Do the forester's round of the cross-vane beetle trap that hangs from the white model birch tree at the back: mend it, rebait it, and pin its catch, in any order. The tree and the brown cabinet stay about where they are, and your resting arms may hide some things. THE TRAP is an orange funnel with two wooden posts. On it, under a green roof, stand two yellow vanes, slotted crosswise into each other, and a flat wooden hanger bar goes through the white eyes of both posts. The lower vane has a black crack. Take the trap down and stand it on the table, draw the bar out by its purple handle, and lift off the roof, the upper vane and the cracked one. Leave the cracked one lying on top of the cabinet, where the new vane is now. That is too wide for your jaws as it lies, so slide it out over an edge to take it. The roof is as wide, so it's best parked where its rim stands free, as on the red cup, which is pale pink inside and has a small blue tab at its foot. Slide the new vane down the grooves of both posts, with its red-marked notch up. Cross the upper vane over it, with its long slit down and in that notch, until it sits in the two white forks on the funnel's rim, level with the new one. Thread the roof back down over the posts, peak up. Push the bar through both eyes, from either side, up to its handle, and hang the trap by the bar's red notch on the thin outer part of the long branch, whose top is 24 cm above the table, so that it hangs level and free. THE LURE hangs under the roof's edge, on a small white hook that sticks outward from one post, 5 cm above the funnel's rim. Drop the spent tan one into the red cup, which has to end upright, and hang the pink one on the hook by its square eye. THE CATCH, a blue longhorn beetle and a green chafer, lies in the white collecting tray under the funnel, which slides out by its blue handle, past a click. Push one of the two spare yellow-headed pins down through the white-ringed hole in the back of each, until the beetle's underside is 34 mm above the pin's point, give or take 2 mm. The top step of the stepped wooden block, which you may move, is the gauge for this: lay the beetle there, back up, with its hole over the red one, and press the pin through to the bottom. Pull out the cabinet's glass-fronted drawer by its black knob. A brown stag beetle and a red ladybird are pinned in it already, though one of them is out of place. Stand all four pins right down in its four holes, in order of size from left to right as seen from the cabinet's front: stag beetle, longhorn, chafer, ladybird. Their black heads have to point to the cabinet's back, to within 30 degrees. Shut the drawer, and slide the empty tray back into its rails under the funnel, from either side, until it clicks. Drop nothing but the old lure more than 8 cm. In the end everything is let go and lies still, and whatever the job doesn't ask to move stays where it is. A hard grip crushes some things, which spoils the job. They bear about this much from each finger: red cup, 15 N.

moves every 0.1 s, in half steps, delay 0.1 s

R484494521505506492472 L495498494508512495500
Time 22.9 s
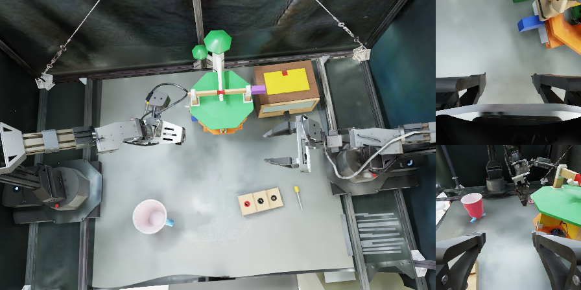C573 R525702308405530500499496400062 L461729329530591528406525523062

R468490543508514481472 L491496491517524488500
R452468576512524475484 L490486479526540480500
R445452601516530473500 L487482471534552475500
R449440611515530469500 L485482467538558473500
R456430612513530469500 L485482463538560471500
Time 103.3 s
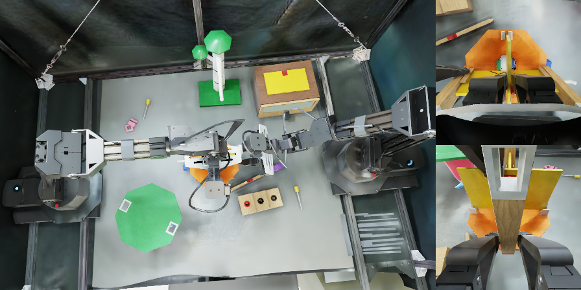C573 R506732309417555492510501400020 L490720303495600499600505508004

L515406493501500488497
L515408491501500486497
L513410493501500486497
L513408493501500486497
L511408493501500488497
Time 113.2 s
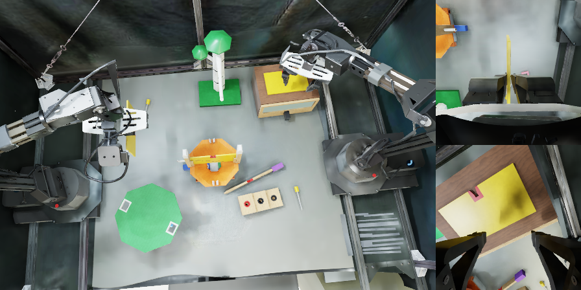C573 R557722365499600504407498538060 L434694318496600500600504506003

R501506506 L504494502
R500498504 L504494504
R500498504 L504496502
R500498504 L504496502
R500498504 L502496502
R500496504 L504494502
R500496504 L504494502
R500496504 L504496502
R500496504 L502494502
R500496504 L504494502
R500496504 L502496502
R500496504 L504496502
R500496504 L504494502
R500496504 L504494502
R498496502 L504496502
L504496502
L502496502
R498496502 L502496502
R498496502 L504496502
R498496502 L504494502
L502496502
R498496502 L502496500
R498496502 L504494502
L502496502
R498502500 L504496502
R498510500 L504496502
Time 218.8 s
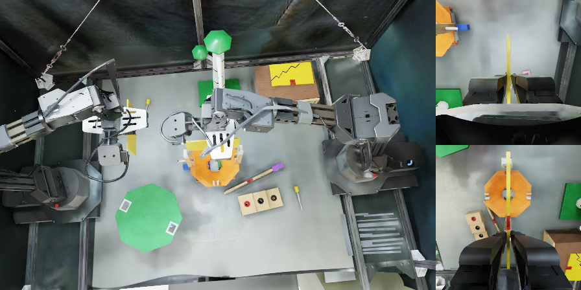C573 R498686308498600500507500400004 L435694318498600500600502507003

R496482496501498508496
R496482496501498508496
R496482498499498508496
R496482498499498506496
R496482496501496506496
R496484496501496506496
R496484498501498506496
R494486497501498508496
R494492499501498506496
R496498496500498504496
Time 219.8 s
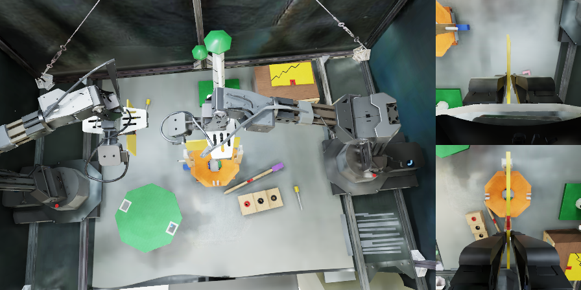C573 R498685309497600500507500400004 L435694318498600500600502507003

R498500496
R498502496500498502496
R500500496
R499502494
R498502496
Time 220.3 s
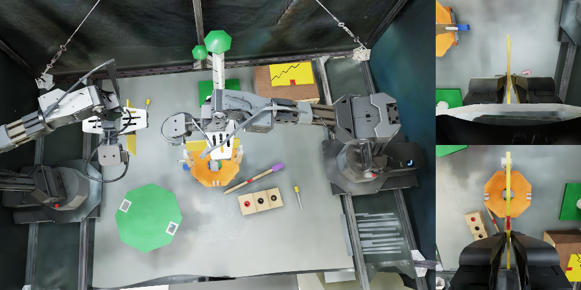C573 R498687309498600500507500400004 L435694318498600500600502507003

R498502496
R500502498
R500498498
R500498496
R498502496
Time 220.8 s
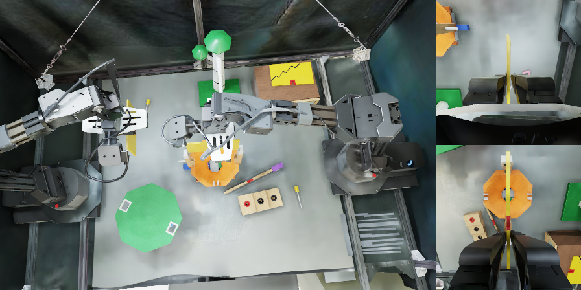C573 R498690308499600500507500400004 L435694318498600500600502507003

R498502496498498502496
R498502496
R498506496
R498508496
R498506498
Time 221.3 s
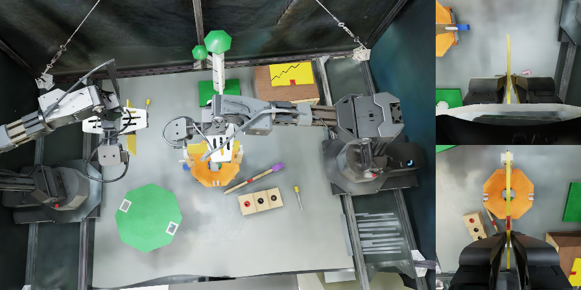C573 R498692308499600499507499400004 L435694318498600500600502507003

R498506498
R498502498501498506496
R498504496501498506496
R498504496
R498502498
